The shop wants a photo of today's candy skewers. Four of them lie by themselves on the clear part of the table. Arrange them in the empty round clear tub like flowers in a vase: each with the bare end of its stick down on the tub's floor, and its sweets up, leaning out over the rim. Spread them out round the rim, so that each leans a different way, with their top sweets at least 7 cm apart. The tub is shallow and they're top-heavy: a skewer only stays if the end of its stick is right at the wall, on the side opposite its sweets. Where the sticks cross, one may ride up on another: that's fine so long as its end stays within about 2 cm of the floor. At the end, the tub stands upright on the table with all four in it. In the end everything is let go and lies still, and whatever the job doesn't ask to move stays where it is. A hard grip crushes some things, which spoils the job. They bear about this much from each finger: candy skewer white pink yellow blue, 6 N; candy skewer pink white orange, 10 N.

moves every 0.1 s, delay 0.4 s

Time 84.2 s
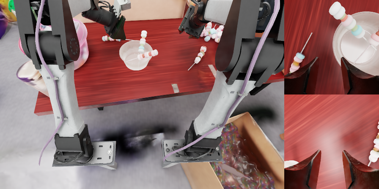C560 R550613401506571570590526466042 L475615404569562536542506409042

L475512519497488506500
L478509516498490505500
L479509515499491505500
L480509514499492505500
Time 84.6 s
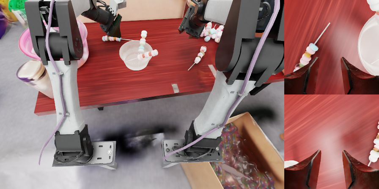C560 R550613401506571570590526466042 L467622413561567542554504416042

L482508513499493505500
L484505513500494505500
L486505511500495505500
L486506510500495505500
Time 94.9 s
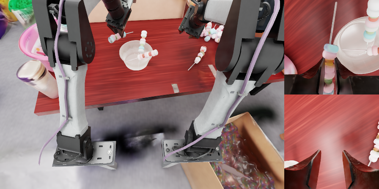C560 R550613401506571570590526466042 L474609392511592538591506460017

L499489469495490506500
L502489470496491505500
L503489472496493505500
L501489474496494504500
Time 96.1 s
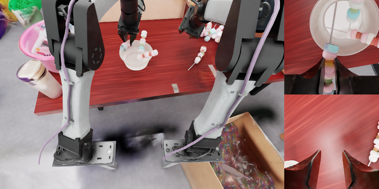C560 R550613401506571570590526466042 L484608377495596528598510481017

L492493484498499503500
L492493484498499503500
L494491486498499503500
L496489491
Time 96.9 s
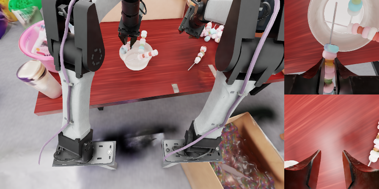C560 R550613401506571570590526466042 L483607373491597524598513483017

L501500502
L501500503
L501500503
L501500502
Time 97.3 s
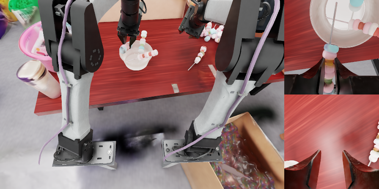C560 R550613401506571570590526466042 L482606372491597524598514483017

L501501502
L500501502
L500501502
L500501502
L500502501
L500502501
L500502501
L500502501
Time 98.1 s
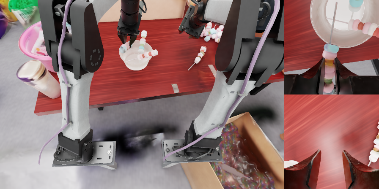C560 R550613401506571570590526466042 L482605372491596525598513483017

L500502501
L500502501
L501511502
L501521502
L500532503
L500537503
L501528506
L503524508
L503522508
L502524506501500501500
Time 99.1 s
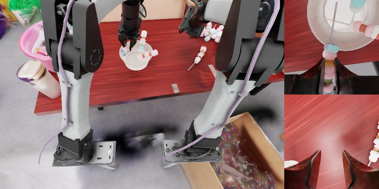C560 R550613401506571570590526466042 L482612372490597523598514483017

L501521503
L500521503
L498522503
L498525502497500502500
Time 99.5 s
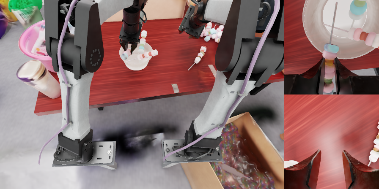C560 R550613401506571570590526466042 L483616374491596526598513483017

L498526501497500502500
L498526501497500502500
L498525501497500502500
L498522501497500502500
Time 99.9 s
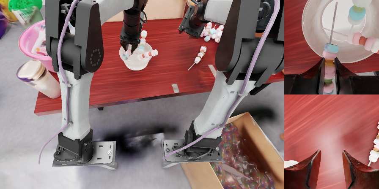C560 R550613401506571570590526466042 L484617375492596527598513484017

L498521499497501502500
L498518498497500502500
L497517498497500502500
L497517498497500502500
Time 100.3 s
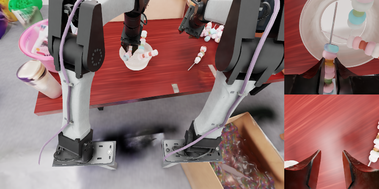C560 R550613401506571570590526466042 L484620376492596527598513484017

L497517498497500502500
L497515497497500502500
L498510498
L499503500
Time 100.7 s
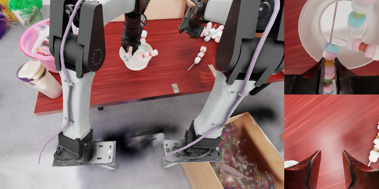C560 R550613401506571570590526466042 L484621377492596527598513484017

hold
hold
hold
L500499500500501500517
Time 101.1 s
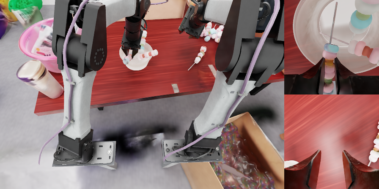C560 R550613401506571570590526466042 L483625376490596525598514483017

L500499500500501500517
L500499500500500500511
hold
hold
hold
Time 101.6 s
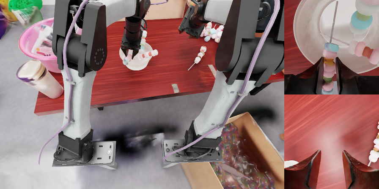C560 R550613401506571570590526466042 L483625376490596525598515483033

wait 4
R505503497497501498500 L501491499500500500510
R510507494495502497500 L502483499500500500510
R519513489490504495500 L498470497502499499507
R528518485485507493500 L494459493503498499500
R524516487487506493500 L493467490
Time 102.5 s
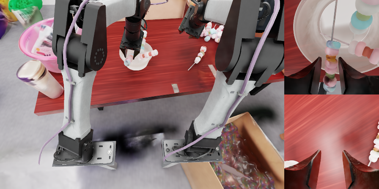C560 R550613401506571570590526466042 L483625376490596525598515483036

R524519484485505492500 L484458488505496498500
R524520481484505492500 L476450487509493497500
R526520482484505492500 L472449485510492496500
R529521480482506491500 L469452482511492497500
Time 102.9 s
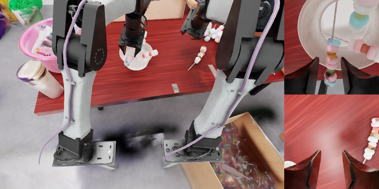C560 R555616400511575565589521460042 L483621376489596524597515483042

R530522478481506491500 L469458482510492497500
R528521478482506491500 L473464482509493497500
R525519478483505492500 L471463484510492497500
R521517479484505493500 L472464485511492497500
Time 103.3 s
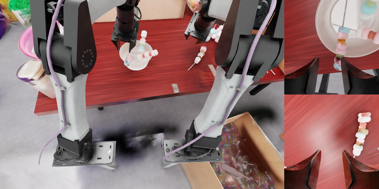C560 R561620396517582555588512454042 L476609373490595531599513490042

R518513482486504493500 L474466486511493497500
R515511484488503494500 L481473490510495497500
R512510485489502495500 L486477492509496497500
R511510487491501496500 L488480494508496497500
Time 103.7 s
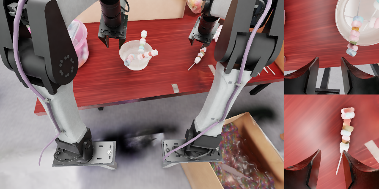C560 R568624393525586544586501449042 L467601367489593536599512497042

R510510489492501496500 L489480494508497497500
R509509489492501497500 L490479495508497497500
R508509490492501497500 L492480495508498497500
R507508490493501497500 L495483496507498498500
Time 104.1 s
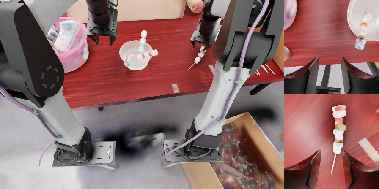C560 R570626391528588538585496447042 L461596364488591540599511503042

R507507490493501497500 L495485496507499498500
R506506490494501497500 L495485496507499498500
R506506491494500497500 L493483495507498498500
R506506491494500497500 L494483497507499498500
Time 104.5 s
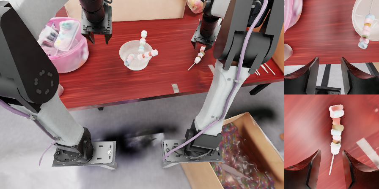C560 R571627391529588537585495447042 L458593363488590542599511506042

R506506491494500497500 L496485497507499498500
R505505492495500498500 L498487498506500498500
R503503494496500499500 L499489498506500498500
R502501497 L500489499506500498500
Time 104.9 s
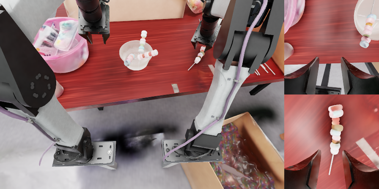C560 R571627391529589536584494447042 L456591362487589544599510508042

L500489499506500498500
L500489500505500498500
L501493502503500498500
L501498502
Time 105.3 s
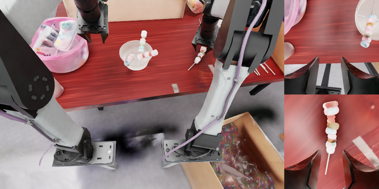C560 R573629389531590532584490447042 L456591361487589544599510508042

L502501501
L502501501
L502501501
L502501501
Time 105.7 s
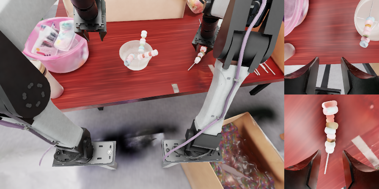C560 R573629388531590531584489447042 L455588361488587548599509509042

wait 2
R502509503
R504517505
R504518506
R504518507
R503515508
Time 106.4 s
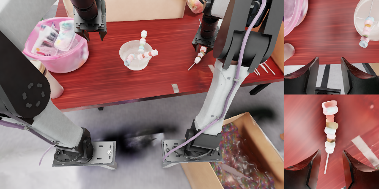C560 R573629388531590531584489447042 L456588361488587548599508509042

R502514507503500499500
R502515505
R502515503
R501513501
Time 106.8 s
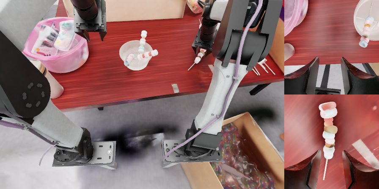C560 R574634389531590529584488447042 L456588361488587548599508509042

R502514501
R502514500
R502515500
R501513499
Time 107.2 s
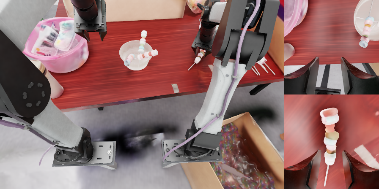C560 R575636391531590531584489447042 L456588361488587548599508509042

R500510499
R500508499
R500507498
R500507498
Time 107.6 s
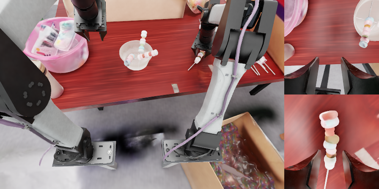C560 R576639392532590531584489446042 L456588361488587548599508509042

R499507498
R499506498
R500503500
hold
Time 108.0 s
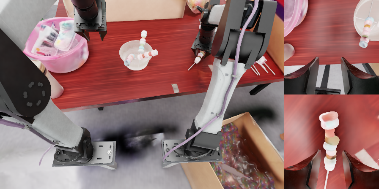C560 R576639392532589531584489446042 L456588361488587548599508509042

hold
hold
hold
hold
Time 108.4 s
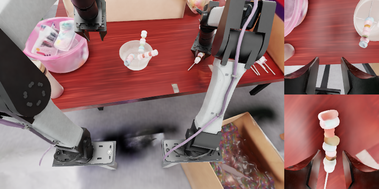C560 R576640391532589532584489447042 L456588361488587548599508509042

R500501499500500500475
R500501499500500500475
R499500499500500500485
R500500500
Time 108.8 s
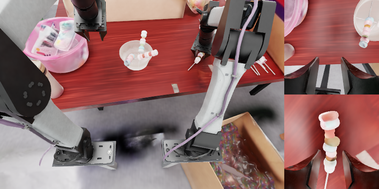C560 R576640391532589532584489447042 L456588361488587548599508509042

R500499500
hold
hold
hold
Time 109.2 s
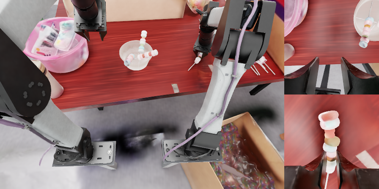C560 R576641391532589532584489447018 L456588361488587548599508509042

hold
hold
R500499500500500500495
R500499500500500500495
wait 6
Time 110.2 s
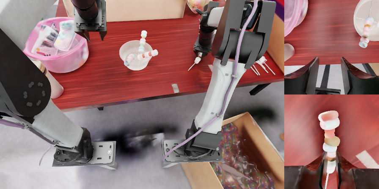C560 R576641391532589532584489447015 L456588361488587548599508509042

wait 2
R493492501501497501500
R486484502501494501500
R472474505504488501500
R460465508506483502500
R446455512510477502500
R439447516513474503500
R440445517515473503500
R443446520517474503500
R444448519518474503500
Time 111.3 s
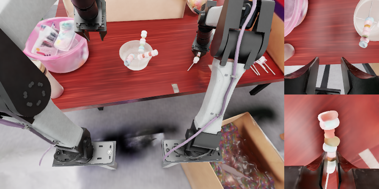C560 R571639392529589534588489454015 L456588361488587548599508509042

R443448519518474503500
R442446519519473504500
R442443519520473504500
R442441517521473504500
